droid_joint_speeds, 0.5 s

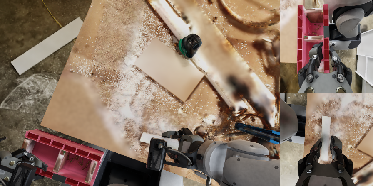R joints 34 -68 -59 -127 -11 -1 10, 222 -25 24, -8 50 -86, 99 17 0, 27. L joints 42 27 18 -131 92 -24 30, 45 273 41, -1 -71 -70, -100 0 2, 18. Camera 288 98 713, 5 -1 -100, 32 -95 3

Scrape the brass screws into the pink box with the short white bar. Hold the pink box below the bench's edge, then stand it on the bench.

[-0.01, 0.00, 0.00, 0.00, 0.00, 0.00, 0.00, 0.55, 0.01, 0.08, -0.57, -0.16, -0.46, -0.39, -0.13, 1.00]
